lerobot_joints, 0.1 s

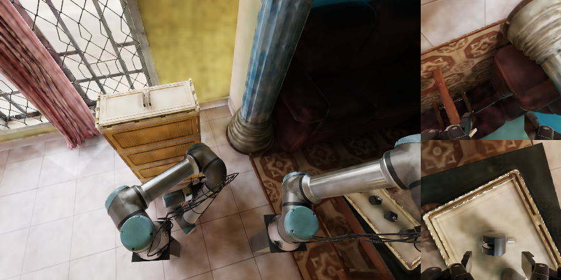R joints -15 -60 102 -131 -90 -102, -33 -918 623, 0 0 -100, 6 100 0, 67. L joints 38 12 119 -295 -105 33, 317 -8 422, 36 -90 -26, 86 22 46, 72. Camera -124 43 1628, 54 -3 -84, -6 -100 0
{"right_j1.pos": -15.1, "right_j2.pos": -60.4, "right_j3.pos": 101.5, "right_j4.pos": -131.1, "right_j5.pos": -90.1, "right_j6.pos": -102.1, "right_grip.pos": 77, "left_j1.pos": 37.8, "left_j2.pos": 11.6, "left_j3.pos": 118.7, "left_j4.pos": -294.7, "left_j5.pos": -105.5, "left_j6.pos": 32.5, "left_grip.pos": 82}

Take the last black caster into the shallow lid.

{"right_j1.pos": -15.0, "right_j2.pos": -64.3, "right_j3.pos": 99.6, "right_j4.pos": -125.4, "right_j5.pos": -90.1, "right_j6.pos": -102.0, "right_grip.pos": 76, "left_j1.pos": 37.8, "left_j2.pos": 11.6, "left_j3.pos": 118.7, "left_j4.pos": -294.7, "left_j5.pos": -105.5, "left_j6.pos": 32.5, "left_grip.pos": 82}
